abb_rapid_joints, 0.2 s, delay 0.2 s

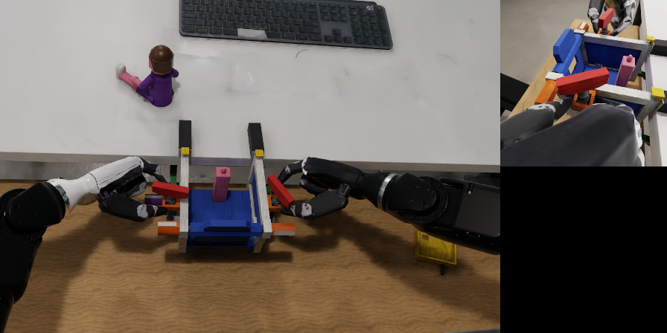R joints -54 -29 79 18 39 8 -8, 445 38 14, -27 83 -49, 95 31 -1, 28, tips -22 91 167, -23 139 175, -27 102 120, -46 104 116, -64 103 111. L joints -29 36 -24 32 -6 -20 -35, 435 206 10, -15 -87 -48, 99 -17 0, 24, tips -6 92 164, -5 138 175, 7 99 121, 26 105 118, 44 109 116. Camera 8 192 713, 57 -13 -81, -2 -99 14
T_ROB_R: MoveAbsJ [-54.1,-29.3,79.5,17.8,38.5,8.3,-7.6], vmax, fine, tool0;
T_ROB_R: g_MoveTo 28.4;
T_ROB_R: Set_thumb [-21.8,90.5,167.0];
T_ROB_R: Set_index [-23.1,139.3,174.9];
T_ROB_R: Set_middle [-27.0,101.9,120.4];
T_ROB_R: Set_ring [-45.6,104.1,115.9];
T_ROB_R: Set_little [-63.9,102.5,111.1];
T_ROB_L: MoveAbsJ [-29.4,35.6,-23.9,31.7,-5.7,-20.4,-35.4], vmax, fine, tool0;
T_ROB_L: g_MoveTo 24.4;
T_ROB_L: Set_thumb [-5.5,91.7,164.2];
T_ROB_L: Set_index [-4.6,137.9,174.6];
T_ROB_L: Set_middle [6.6,99.2,121.4];
T_ROB_L: Set_ring [25.7,105.5,118.1];
T_ROB_L: Set_little [44.3,108.6,115.6];

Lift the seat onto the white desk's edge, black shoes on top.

T_ROB_R: MoveAbsJ [-59.6,-36.1,81.5,11.5,35.2,10.0,-4.1], vmax, fine, tool0;
T_ROB_R: g_MoveTo 90.0;
T_ROB_R: Set_thumb [-22.1,72.8,170.0];
T_ROB_R: Set_index [-23.8,160.3,175.1];
T_ROB_L: g_MoveTo 0.0;
T_ROB_L: Set_thumb [-5.5,91.5,164.2];
T_ROB_L: Set_middle [6.6,99.2,121.5];
T_ROB_L: Set_little [44.3,108.6,115.7];
